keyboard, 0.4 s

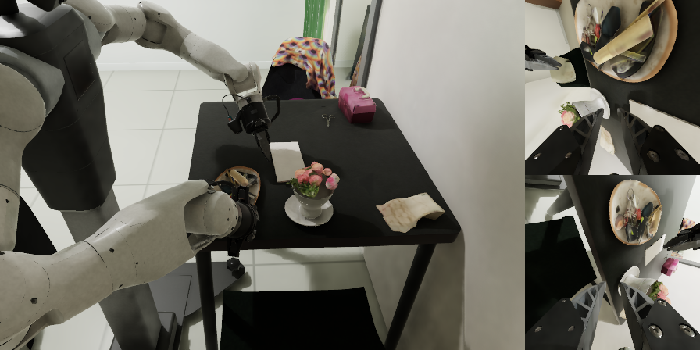R -8 634 587, 36 75 56, 14 -63 76, 25. L 25 639 859, 31 66 -69, 4 71 70, 24. Camera 721, 0 63 77, 100 -1 0

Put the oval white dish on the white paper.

R> a43 f1 w17 k5 e6 j2 z7 L> a28 r3 w23 i1 e2 l1 z5
